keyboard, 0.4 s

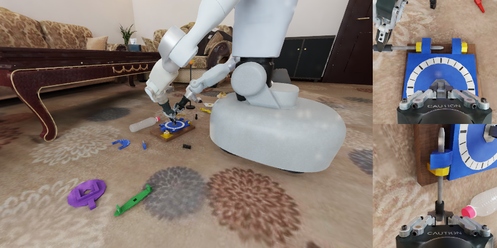R -114 431 1121, -64 77 -4, -58 -52 -63, 16. L -81 415 960, 31 89 34, 74 0 -67, 14. Camera 474, 0 41 91, 100 0 0

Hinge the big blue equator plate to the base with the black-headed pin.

R> d7 f1 s7 x16 L> x14
